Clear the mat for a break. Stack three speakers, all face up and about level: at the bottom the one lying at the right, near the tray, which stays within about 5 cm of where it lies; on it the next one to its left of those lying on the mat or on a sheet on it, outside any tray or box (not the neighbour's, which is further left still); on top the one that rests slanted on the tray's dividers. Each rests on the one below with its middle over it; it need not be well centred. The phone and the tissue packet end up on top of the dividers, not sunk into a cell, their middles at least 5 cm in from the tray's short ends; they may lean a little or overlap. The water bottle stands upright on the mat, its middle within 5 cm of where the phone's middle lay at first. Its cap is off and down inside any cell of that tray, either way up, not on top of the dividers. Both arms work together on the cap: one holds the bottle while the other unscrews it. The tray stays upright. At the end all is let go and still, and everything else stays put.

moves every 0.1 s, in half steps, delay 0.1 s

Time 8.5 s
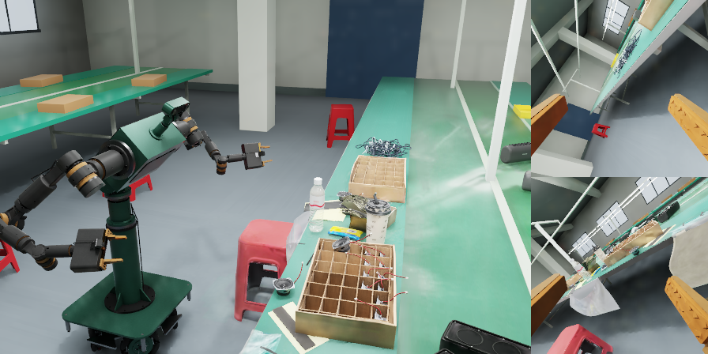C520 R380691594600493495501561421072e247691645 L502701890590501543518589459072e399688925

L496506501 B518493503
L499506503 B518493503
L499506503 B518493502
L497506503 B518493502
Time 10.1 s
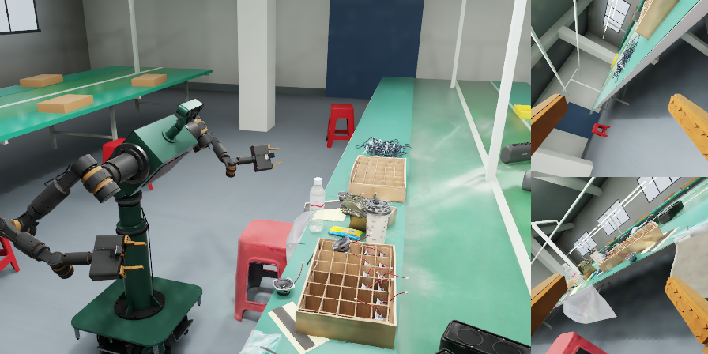C520 R400691582600493497502561421072e266691631 L516701881589502545519589459072e412688914

L497506503 B518493503
L497506503 B518493503
L498506501 B518493503
L498506501 B518493502
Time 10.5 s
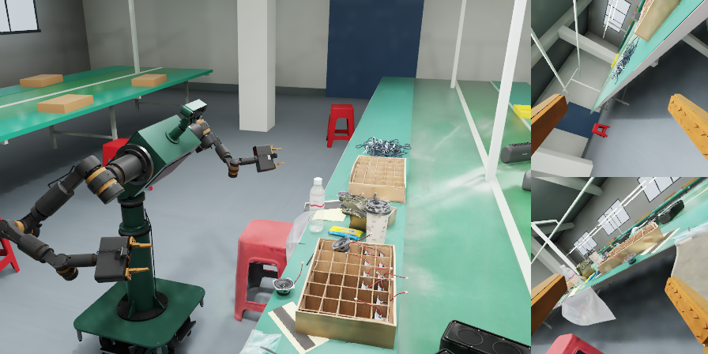C520 R405691580600493498503561421072e270691627 L519701879589502545519589459072e415688911

L499506503 B518493502
L497506503 B518492502
L497506503 B518492503
L499506503 B518492503
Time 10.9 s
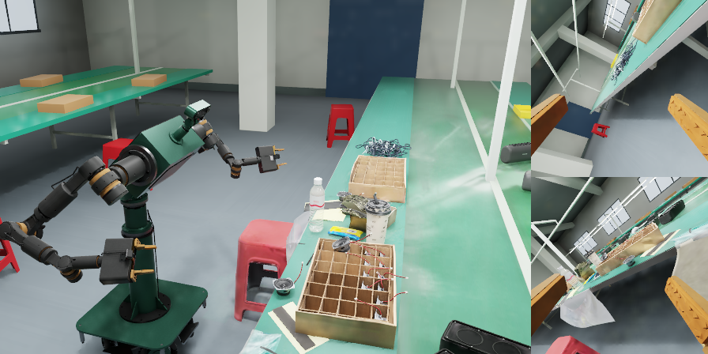C520 R409691577600493498503561421072e275691624 L522701876589502545519589459072e418688909

L498506501 B518493503
L498506501 B518493503
L499506503 B518493503
L497506503 B518493503
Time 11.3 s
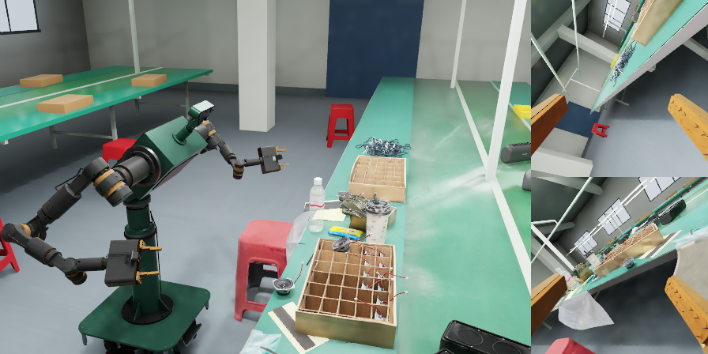C520 R414691575600493499503561421072e279691621 L525701875589502546519589459072e421688906

L497506503 B518493503
L499506503 B518493502
L499506503 B518493502
L497506503 B518493502
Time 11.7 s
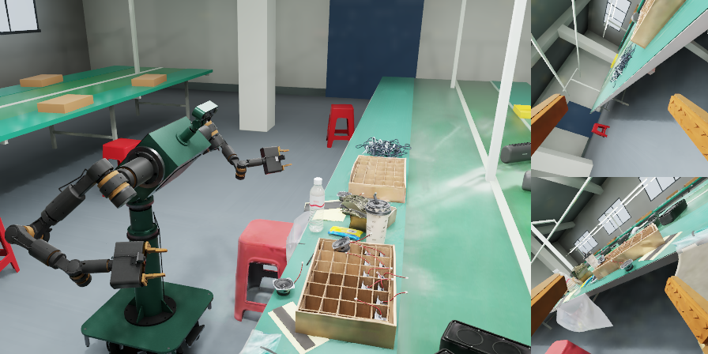C520 R419691572600493499504561421072e284691617 L529701872589502546520589459072e424688903

L496506501 B518493503
L498506501 B518492503
L499506503 B519492503
L499506503 B519492503
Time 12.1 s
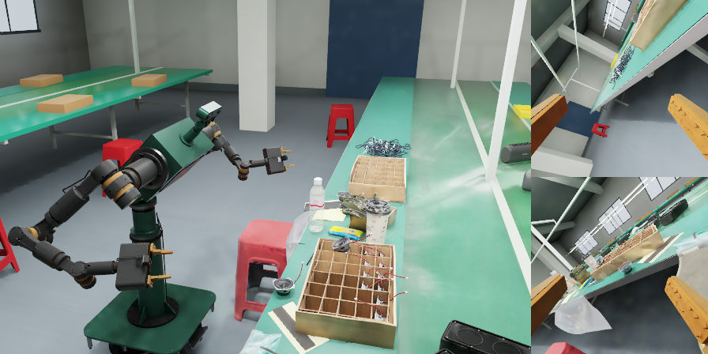C520 R423691569600493500504561421072e288691614 L532701870588502547520589459072e427688901

L497506503 B519493503
L497506503 B518493502
L499506502 B518493503
L498506501 B518493503
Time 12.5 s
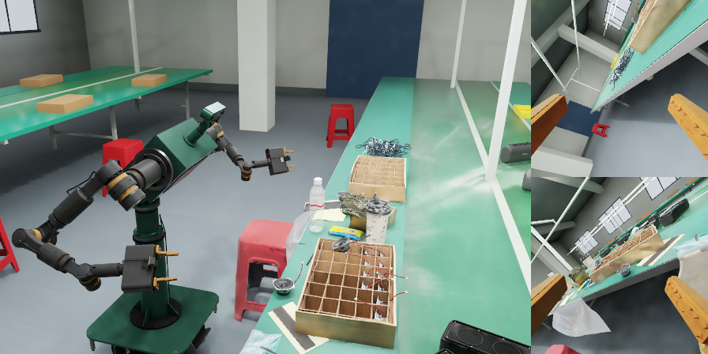C520 R428691567600493500505561421072e293691611 L535701868588501547520589459072e430688898

L496506501 B518493503
L499506502 B518493503
L499506502 B518493503
L497506503 B518493502
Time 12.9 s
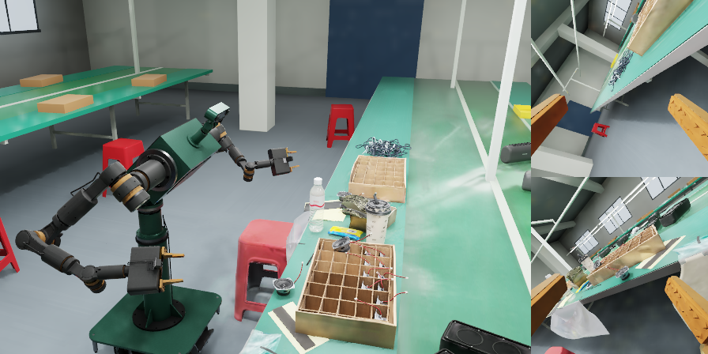C520 R434691564600493501505561421072e298691607 L539701866588502548520589459072e434688896

L497506503 B518492502
L498506501 B518492503
L498506501 B518492503
L499506502 B518493503
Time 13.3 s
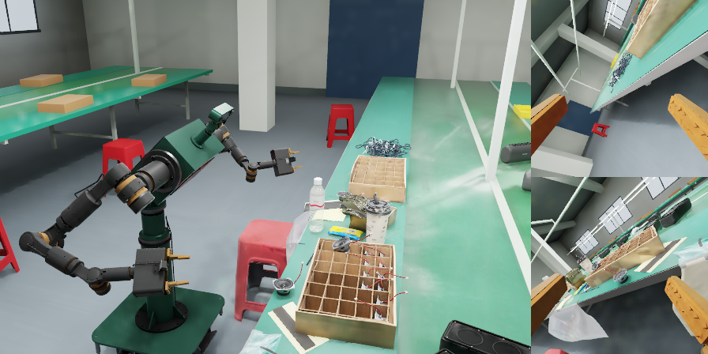C520 R439691561600493501505561421072e303691604 L543701864588502548520589460072e437688893

L499506502 B518493503
L497506503 B518493502
L497506503 B518493502
L499506502 B518493503
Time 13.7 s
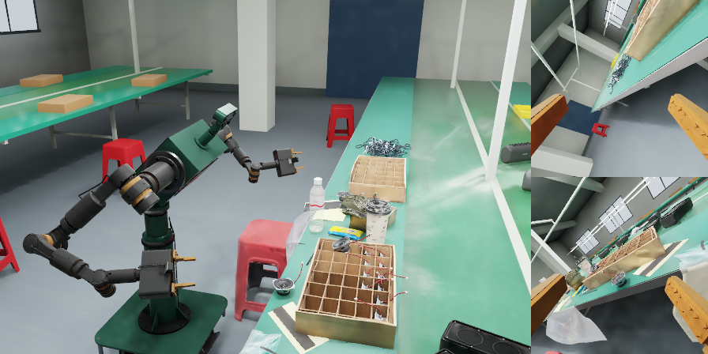C520 R443691559600493502506561421072e307691601 L546701862587502549521589460072e440688891

L499506502 B518493503
L496506501 B518493503
L496506501 B518492503
L499506502 B518492503
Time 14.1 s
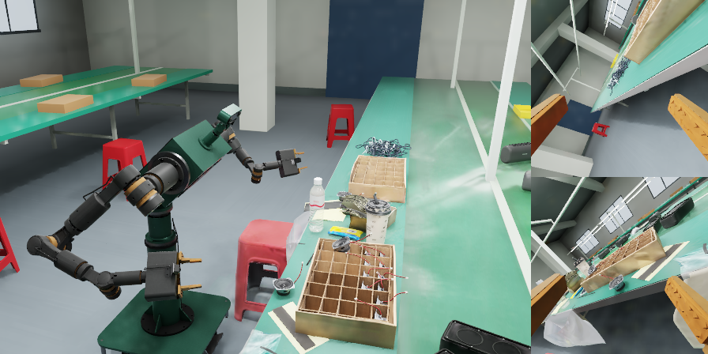C520 R449691556600493502506561421072e312691598 L549701860587502549521589460072e444688888

L499506502 B518492502
L499504502 B518493502
L499506502 B518493503
L496506501 B518493503
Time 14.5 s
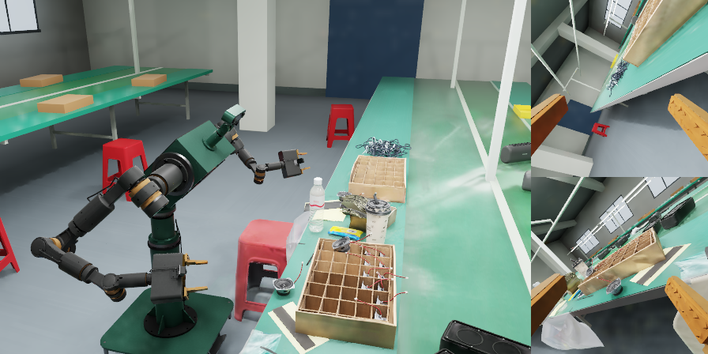C520 R454691554600493503507561421072e317691595 L553701858587502549521589460072e447688885

L496506501 B518493503
L499508502 B518493503
L499506502 B518493503
L497506503 B518493503
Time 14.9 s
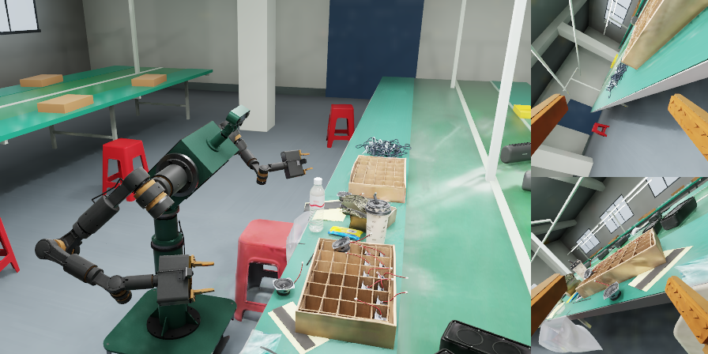C520 R458691552600493503507561421072e321691592 L556701857587502550521589460072e450688883

L497506503 B518493502
L499506502 B518492502
L499506502 B518492503
L498506501 B518492503
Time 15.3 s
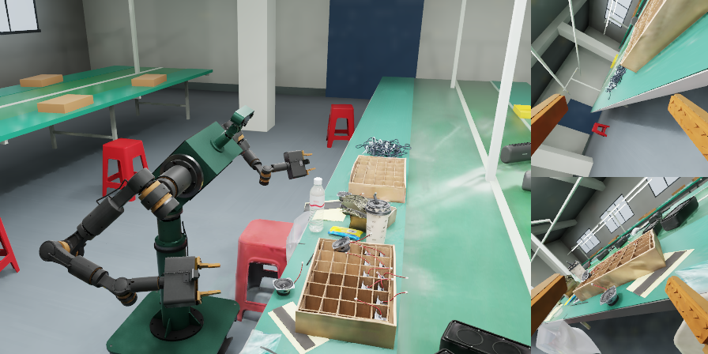C520 R464691549600493504507561421072e327691589 L560701854586502550522589460072e454688881

L496506501 B518493503
L497506503 B518493503
L499506502 B518493503
L499506502 B518493503
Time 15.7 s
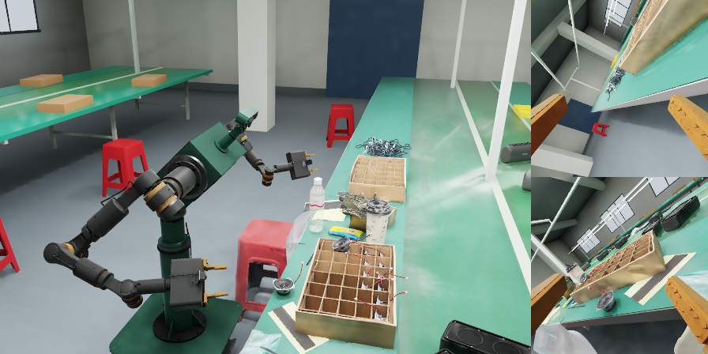C520 R469691547600493505508561421072e331691585 L563701853586502551522589460072e457688878

L497506503 B518493502
L496506501 B518493502
L499506502 B518493502
L499506502 B518492503
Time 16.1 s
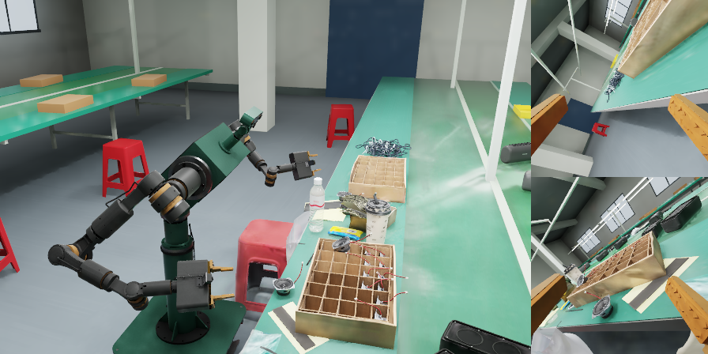C520 R474691544600493505508561421072e336691582 L567701851586502551522589460072e460688876

L498506500 B518492503
L499506502 B518492503
L497506503 B518493503
L496506501 B514495502
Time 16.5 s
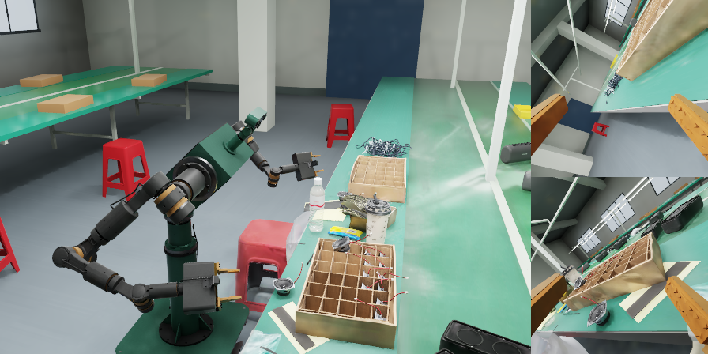C520 R479691542600493505509561421072e341691580 L570701849586502552522589460072e463688873

L499506502 B509496501
L499506502 B505497501
L497506503
L497506503
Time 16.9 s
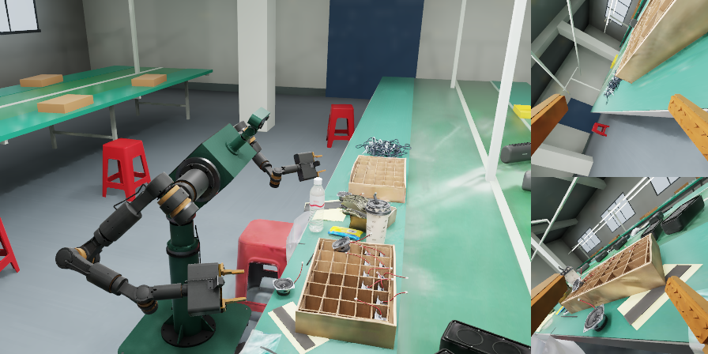C520 R481691541600493506509561421072e343691578 L572701848586502552522589460072e465688872

L499506502
L499506502
L498506500
L499504502e500496502
L506498507e508484506
L515490509498500499500e524470513
L525480508497502497500e539456517
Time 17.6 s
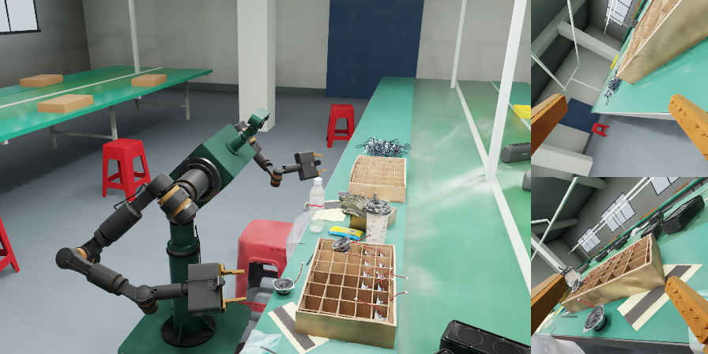C520 R481691541600493506509561421072e343691578 L574699848586501552524588459072e470684874

L534474504497502495500e554446518
L542468496492502494500e571440513
L553462481490506494500e584432508
L559460465488508493500e597430499
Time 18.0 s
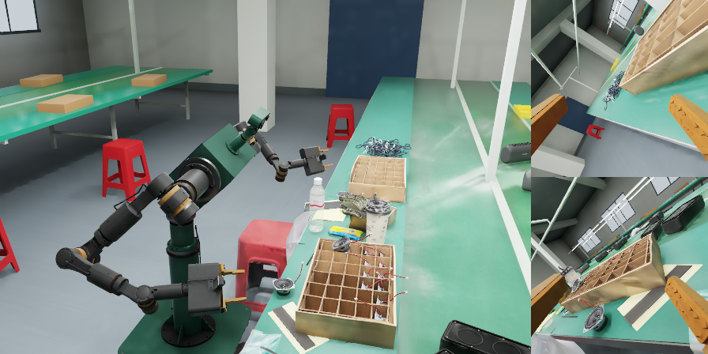C520 R481691541600493506509561421072e343691578 L583691847587500549527584453072e484671875

L563462447483508490500e610434486
L564468425479510491500e620440471
L562476400476514494500e623448456
L556488382472514494500e623460439
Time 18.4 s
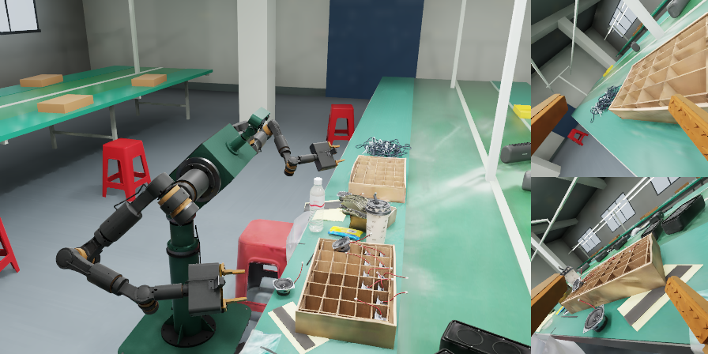C520 R481691541600493506509561421072e343691578 L596685832590502543528572437072e508659869

L547496365466514496500e624474425
L531520346463516501500e619488412
L516528338460516506500e610500401
L499536336459516510500e594512397
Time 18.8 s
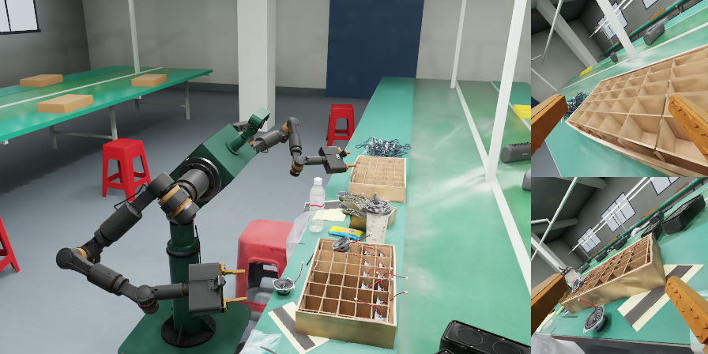C520 R481691541600493506509561421072e344691578 L604685800594512531522549416072e533655851

L481542336458514514500e585522391
L466548342461512518500e570530388
L454548353463510519500e558536391
L443548368466508523500e543538399
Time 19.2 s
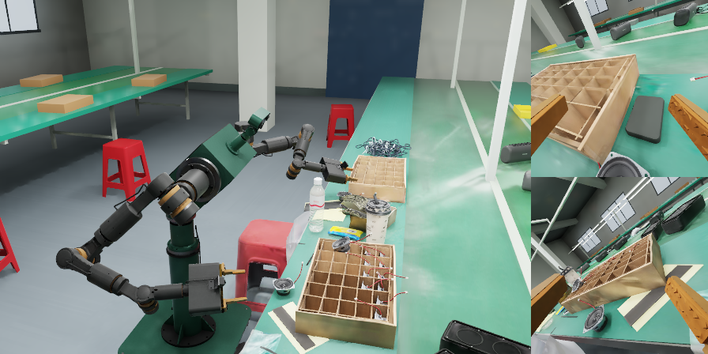C520 R481691541600493506509561421072e344691578 L597694765594530516509522403072e548659829

L439544385470506522500e531538408
L441538403476504520500e520536421
L451530424481504517500e512530437
L463524447487504513500e506520457
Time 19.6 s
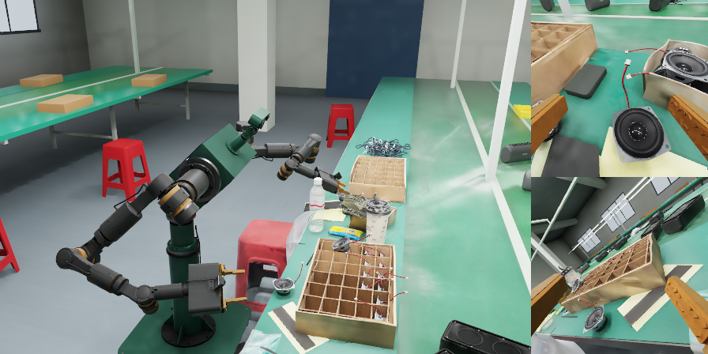C520 R481691541600493506509561421072e343691578 L585701744589546504504503400072e554666812

L477514475494502508500e503512479
L492506494e500506492
L500504502
L501504504
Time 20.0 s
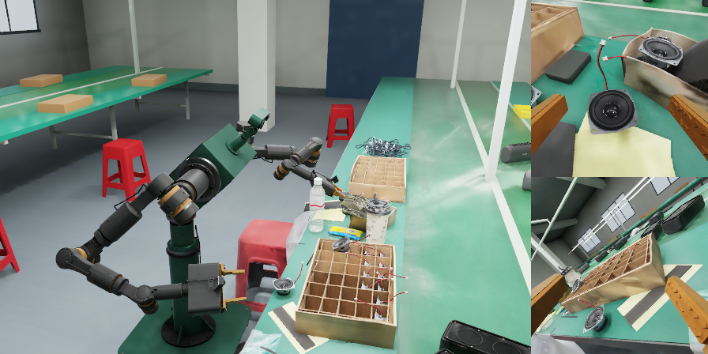C520 R481691541600493506509561421072e343691578 L582702740587549502503500400072e555668807

L501504504
L501504504
L501504506
L501504506
L501504504
L501504504
L501504504
L501504504
L501504504
L501504504
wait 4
L505510503500496500500
L509518504500492500500
L509520502500492500500
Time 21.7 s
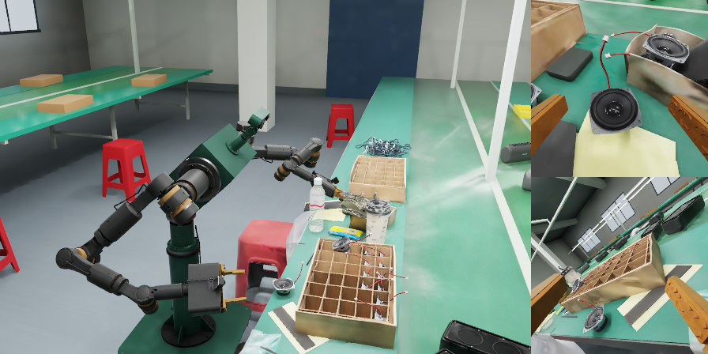C520 R481691541600493506509561421072e343691578 L583705741587549505506500400072e555669807

L509518502500492500500
L507518502500492502500
L505516503500494502500
L505510503
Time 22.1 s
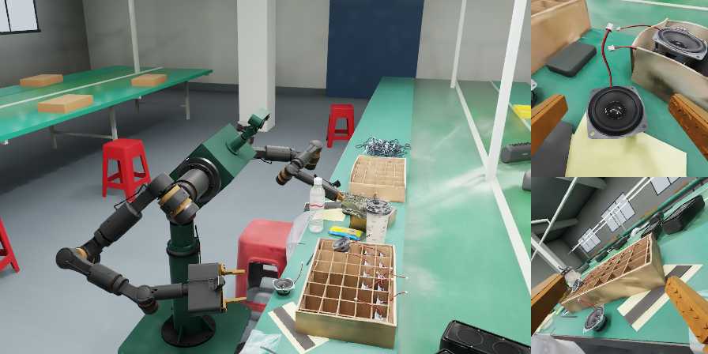C520 R481691541600493506509561421072e343691578 L585708741586550509511500401072e555671805

L504510501500496500500
L504512501500494500500
L504510501
L505508503500496500500
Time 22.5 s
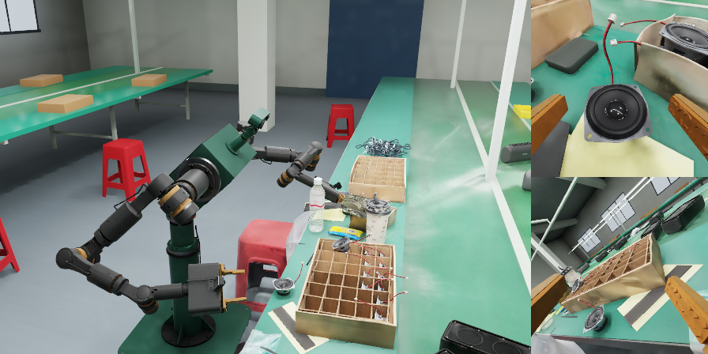C520 R481691541600493506509561421072e343691578 L586710742586550512514500401072e555672804

L505508503
L504508499500498500500
L502508501
L502506501500496500500
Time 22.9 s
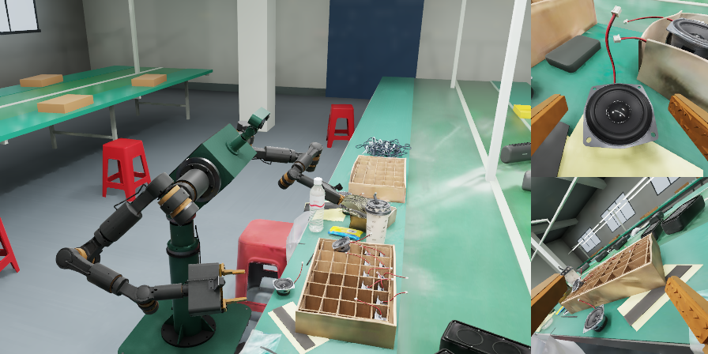C520 R481691541600493506509561421072e343691578 L587712742586550514516500401072e554673804

L502506501
L502506500
L502504500
L502504501500498500500
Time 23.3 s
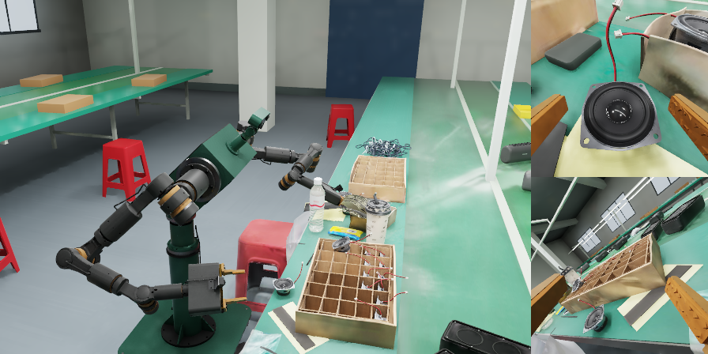C520 R481691541600493506509561421072e343691578 L587713742585550516518500402072e554674803

L502504501
L500504500500498500500
L500504502
L502506500500498500500
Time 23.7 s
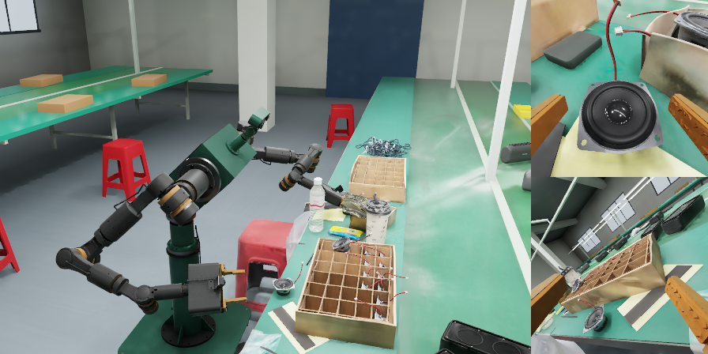C520 R481691541600493506509561421072e343691578 L587714742585550516519500402072e554674803

L502504501
L502504501
L502506501500498500500
L502504500
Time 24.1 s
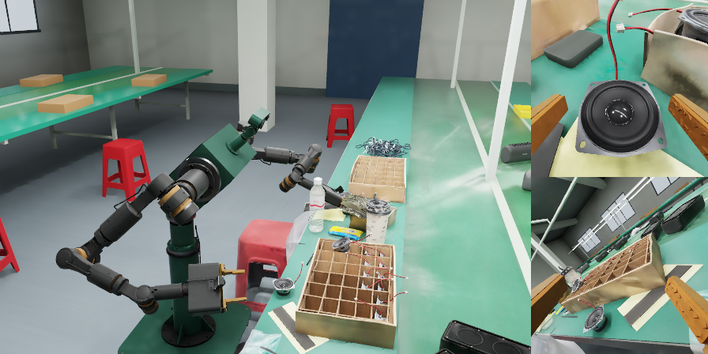C520 R481691541600493506509561421072e343691578 L588715743585550518521500402072e554674802

hold
hold
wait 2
L505508503
L509516504
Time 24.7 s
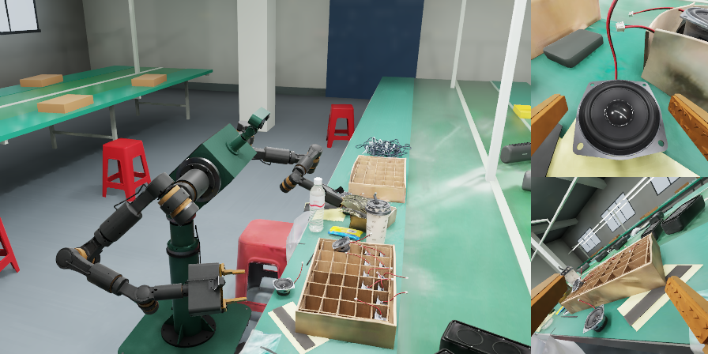C520 R481691541600493506509561421072e343691578 L589716743585550518521500402072e554675802

L509516502
L509514502
L505508503
L504508501
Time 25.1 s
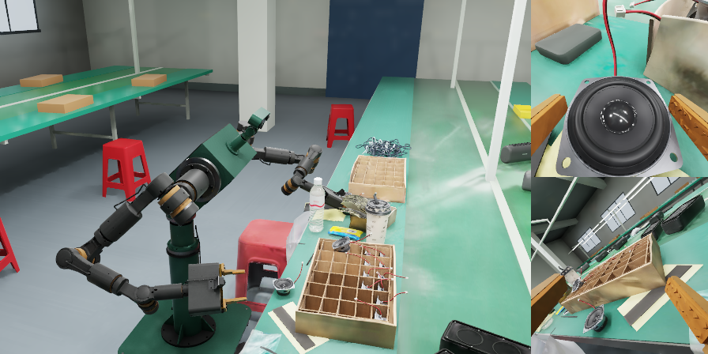C520 R481691541600493506509561421072e343691578 L590719743585550518521500402072e554676803

L504512501
L504512501
L502508501
L500502502500498500495
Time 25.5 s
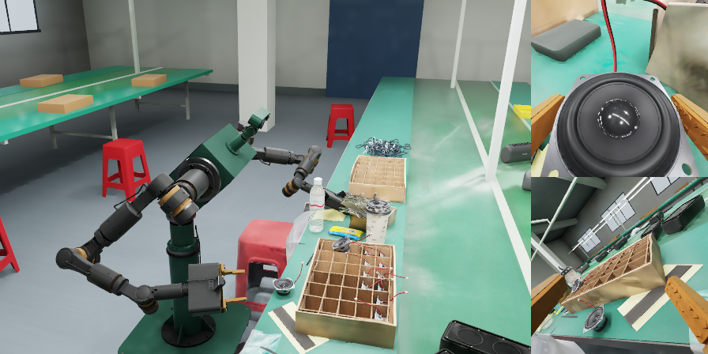C520 R481691541600493506509561421072e343691578 L591721743585550518521500402072e553676803

L500500500500498500495
L500500498500500500489
L500500500500500500489
L500500500500500500489
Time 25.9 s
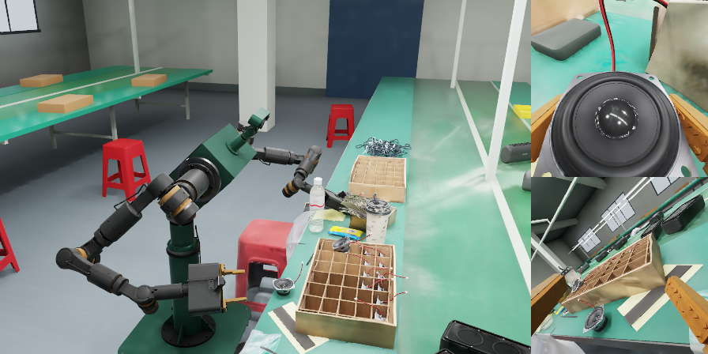C520 R481691541600493506509561421072e343691578 L591721743585550518521500402065e553677803

L500500500500500500495
L500500500500500500495
L498488500500500500495
L498476499500500500505
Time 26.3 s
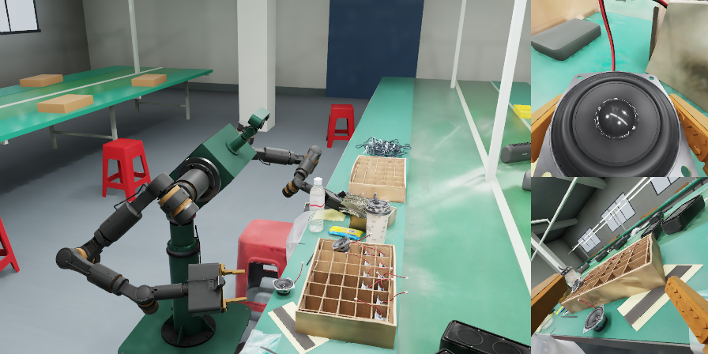C520 R481691541600493506509561421072e343691578 L591721744585550519522500403065e554676803

L500472498
L500476498
L500488500
L500496500
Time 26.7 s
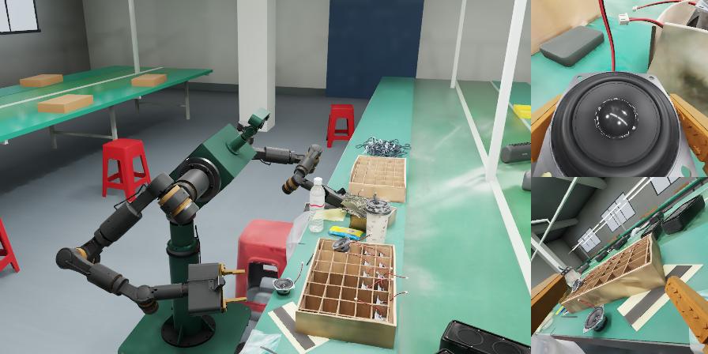C520 R481691541600493506509561421072e343691578 L590717743584550519522500403065e554675803

hold
hold
hold
L499494496e500500500
L495482489499506504500e500496500
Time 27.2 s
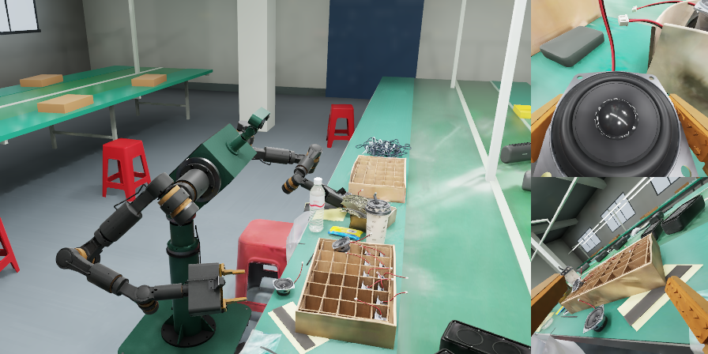C520 R481691541600493506509561421072e343691578 L590716743584550519522500403065e554674803

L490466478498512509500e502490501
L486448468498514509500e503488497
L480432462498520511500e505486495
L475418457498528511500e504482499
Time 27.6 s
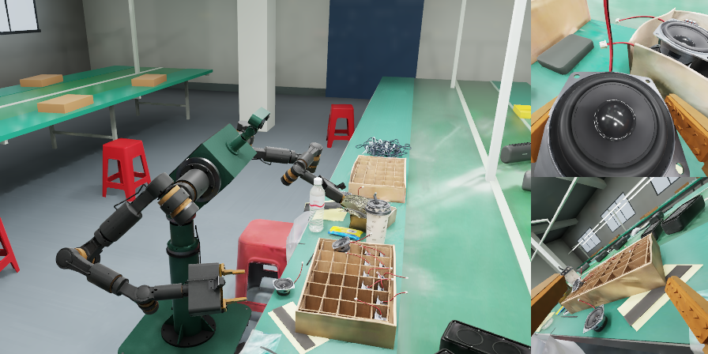C520 R481691541600493506509561421072e343691578 L588708738582556511513501401062e554673803

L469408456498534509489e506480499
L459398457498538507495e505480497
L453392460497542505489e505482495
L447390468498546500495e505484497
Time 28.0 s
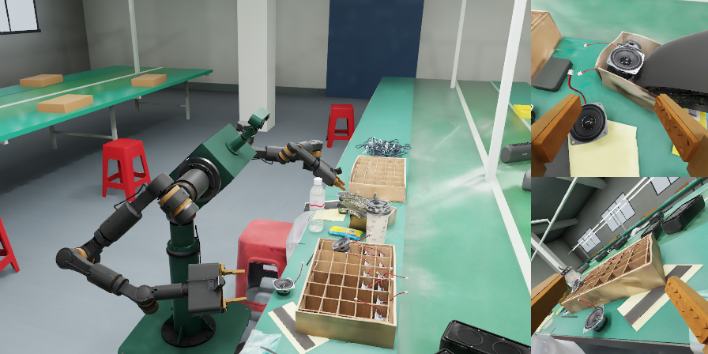C520 R481691541600493506509561421072e343691578 L578684728577562485480501402047e556668802

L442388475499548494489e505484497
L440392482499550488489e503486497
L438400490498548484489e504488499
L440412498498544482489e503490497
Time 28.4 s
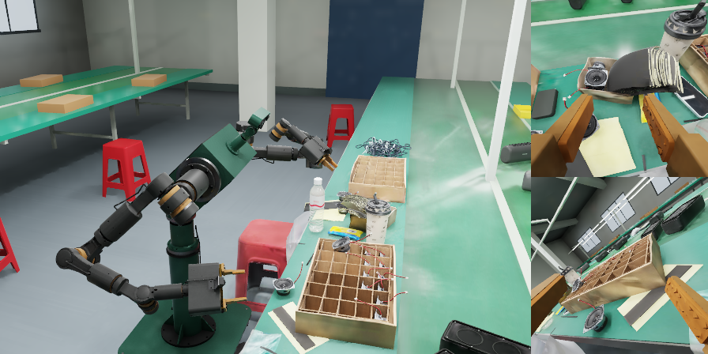C520 R481691541600493506509561421072e343691578 L565661724570556457445504416031e557665802

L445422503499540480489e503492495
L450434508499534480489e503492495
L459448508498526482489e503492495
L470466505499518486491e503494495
